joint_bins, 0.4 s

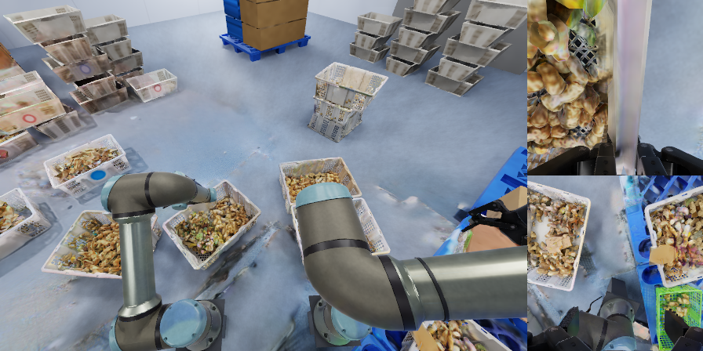R joints -1 -108 84 -56 -94 160, 111 -527 745, -6 19 -98, -94 -34 -1, 88. L joints 95 -36 96 -164 -108 50, 684 361 147, 24 -27 -93, 73 68 -1, 17. Camera -41 8 1238, 63 -1 -78, -3 -100 -1

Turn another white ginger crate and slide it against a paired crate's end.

128 128 128 128 128 128 255 126 127 130 127 128 126 0
